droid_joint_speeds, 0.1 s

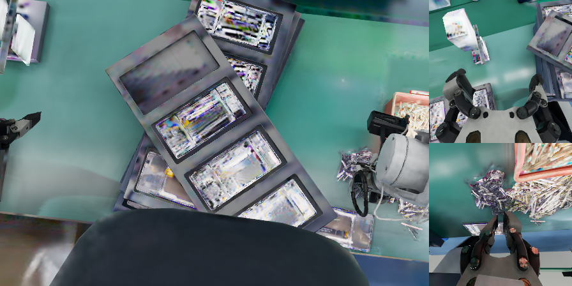R joints 25 -50 -71 -105 62 28 14, 305 -298 37, -2 1 -100, -15 -99 0, 10. L joints 109 -80 -123 -133 53 -30 -62, 356 356 236, 78 -19 -60, -26 -97 -2, 120. Camera 180 -10 1056, 17 2 -99, 11 -99 0

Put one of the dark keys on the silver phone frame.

[-0.09, 0.00, 0.05, 0.10, -0.35, -0.10, 0.20, 0.92, 0.00, 0.00, 0.00, 0.00, 0.00, 0.00, 0.00, 0.00]
